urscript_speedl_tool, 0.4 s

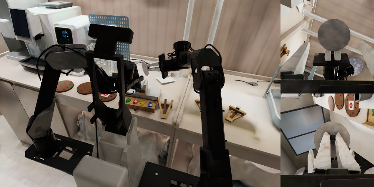R 38 411 783, -86 33 40, 24 93 -26, 9. L 4 409 733, 42 15 89, -23 -93 27, 97. Camera 652, 0 59 81, 100 0 0

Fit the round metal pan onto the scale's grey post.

speedl(in_tool([-0.002, -0.003, 0.003, 0.01, -0.01, 0.01]), a=5) # right
rq_move(255) # right
speedl(in_tool([-0.003, 0.002, 0.027, 0.00, 0.00, 0.00]), a=5) # left
rq_move(0) # left
